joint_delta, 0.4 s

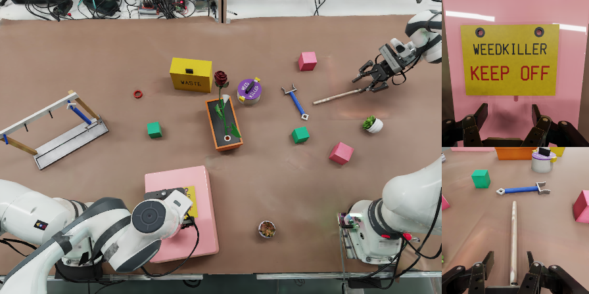R joints -21 41 0 -97 36 104 -147, 556 -578 60, -22 68 -70, 95 31 0, 52. L joints -24 -56 -81 -158 -67 119 -57, -27 175 124, 0 0 -100, 14 -99 0, 70. Camera -77 22 1045, 34 0 -94, -1 -100 0

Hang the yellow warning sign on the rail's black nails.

R500500500500500500500501 L518504465500473517511501
